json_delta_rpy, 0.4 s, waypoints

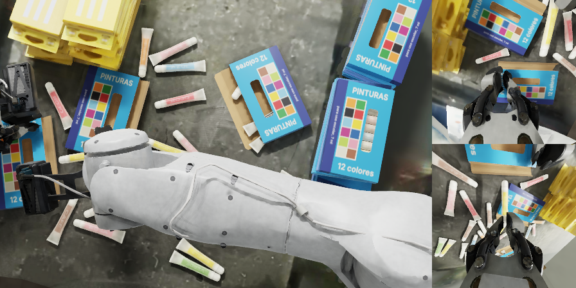R 357 186 67, 21 29 -93, 91 30 30, 5. L 393 313 32, 20 -54 -82, -94 -34 0, 0. Camera 234 4 1051, 16 2 -99, 13 -99 0

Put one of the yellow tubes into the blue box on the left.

{"right": {"position": {"x": -21.9, "y": 14.8, "z": -10.7}, "rotation": {"roll": -0.5, "pitch": 0.3, "yaw": 0.1}, "grip": 0.03}, "left": {"rotation": {"roll": 0.3, "pitch": 0.2, "yaw": 0.5}}}
